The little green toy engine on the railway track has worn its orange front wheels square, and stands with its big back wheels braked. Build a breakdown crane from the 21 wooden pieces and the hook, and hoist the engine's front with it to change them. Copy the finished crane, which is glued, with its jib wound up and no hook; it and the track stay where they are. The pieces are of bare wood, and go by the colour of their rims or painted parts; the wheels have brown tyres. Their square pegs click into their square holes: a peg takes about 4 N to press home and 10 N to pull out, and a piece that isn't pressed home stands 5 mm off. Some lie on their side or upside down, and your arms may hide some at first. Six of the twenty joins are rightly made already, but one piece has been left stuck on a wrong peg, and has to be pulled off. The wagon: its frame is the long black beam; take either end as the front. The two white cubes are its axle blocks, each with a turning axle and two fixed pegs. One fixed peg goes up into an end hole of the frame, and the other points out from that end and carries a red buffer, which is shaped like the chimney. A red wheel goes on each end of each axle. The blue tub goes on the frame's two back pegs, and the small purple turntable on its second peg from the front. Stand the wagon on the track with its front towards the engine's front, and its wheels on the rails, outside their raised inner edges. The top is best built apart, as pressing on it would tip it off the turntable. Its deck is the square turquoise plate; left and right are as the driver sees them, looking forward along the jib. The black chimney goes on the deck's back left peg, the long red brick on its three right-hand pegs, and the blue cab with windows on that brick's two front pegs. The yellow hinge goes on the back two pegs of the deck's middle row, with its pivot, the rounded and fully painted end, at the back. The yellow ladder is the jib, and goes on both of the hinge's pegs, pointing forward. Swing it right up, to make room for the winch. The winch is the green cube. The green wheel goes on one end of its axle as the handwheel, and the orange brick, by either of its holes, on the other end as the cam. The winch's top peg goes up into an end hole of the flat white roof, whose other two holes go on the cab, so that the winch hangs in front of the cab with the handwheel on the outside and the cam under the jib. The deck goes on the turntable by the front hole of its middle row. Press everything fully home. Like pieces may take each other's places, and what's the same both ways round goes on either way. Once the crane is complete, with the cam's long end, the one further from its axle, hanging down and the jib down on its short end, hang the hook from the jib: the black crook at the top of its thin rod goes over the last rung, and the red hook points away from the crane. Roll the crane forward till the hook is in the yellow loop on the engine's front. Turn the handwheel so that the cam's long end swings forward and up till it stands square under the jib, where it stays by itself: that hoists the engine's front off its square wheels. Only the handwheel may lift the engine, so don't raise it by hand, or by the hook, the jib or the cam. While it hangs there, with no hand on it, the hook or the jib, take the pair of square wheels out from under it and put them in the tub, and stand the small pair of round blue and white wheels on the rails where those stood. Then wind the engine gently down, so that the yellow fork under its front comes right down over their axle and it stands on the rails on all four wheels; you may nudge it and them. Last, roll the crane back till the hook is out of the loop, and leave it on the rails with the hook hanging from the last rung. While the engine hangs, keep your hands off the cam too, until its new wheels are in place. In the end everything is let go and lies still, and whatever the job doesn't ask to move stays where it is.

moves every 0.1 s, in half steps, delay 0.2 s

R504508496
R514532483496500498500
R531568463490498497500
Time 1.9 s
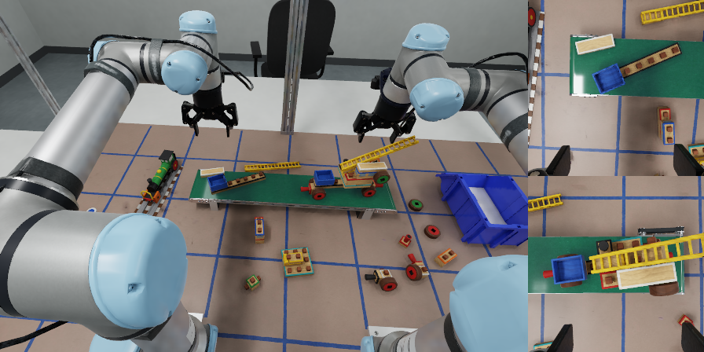C548 R581636400502599514600499494088 L462634403498600502600502498087

R551610437484498497500
R568652407478498496500
R579690376472496497500
R582718344468496497500
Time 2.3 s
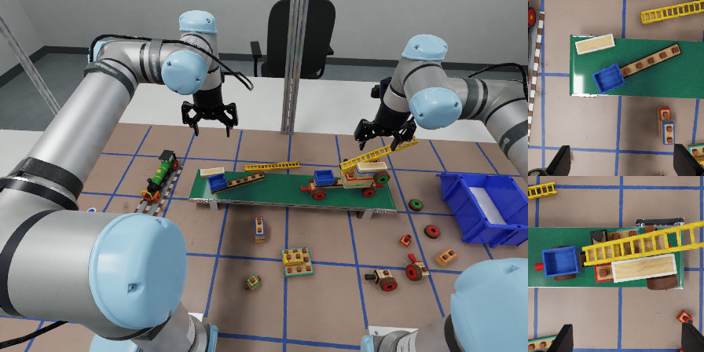C548 R583643396503599511600498495088 L462634403498600502600502498087

R565674370474496498500
R561684348472496499500
R553690329470496501500
R540650360476496500500
